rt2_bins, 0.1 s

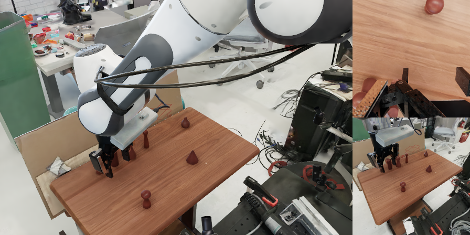R 586 182 96, -5 -4 -100, -32 95 -2, 68. Camera 25 443 713, 61 -51 -60, -64 -77 0

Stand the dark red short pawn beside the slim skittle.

0 123 127 126 128 127 123 58
